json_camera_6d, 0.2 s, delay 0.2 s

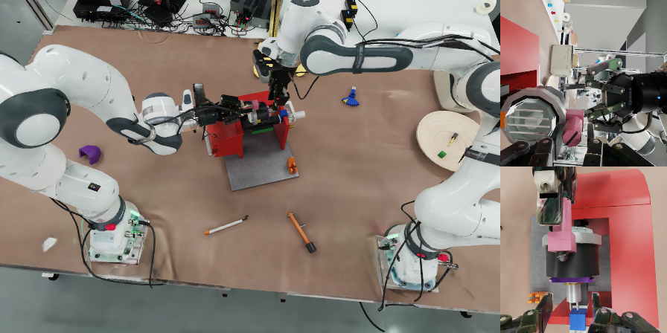R 81 -222 1049, -17 57 80, -26 -81 52, 44. L -6 -199 1015, 98 -18 10, 0 -50 -87, 27. Camera 1110, 1 -44 -90
{"right": {"position": [0.081, -0.222, 1.049], "rotation": [-0.950, 0.122, -0.286, -0.261, -0.812, 0.521], "gripper": 0.044}, "left": {"position": [-0.006, -0.199, 1.015], "rotation": [-0.205, -0.849, 0.488, 0.001, -0.498, -0.867], "gripper": 0.027}}

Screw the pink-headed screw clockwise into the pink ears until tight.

{"right": {"position": [0.147, -0.220, 1.039], "rotation": [-0.963, 0.179, -0.204, -0.270, -0.698, 0.663], "gripper": 0.044}, "left": {"position": [-0.012, -0.204, 1.020], "rotation": [-0.220, -0.844, 0.489, 0.005, -0.502, -0.865], "gripper": 0.027}}
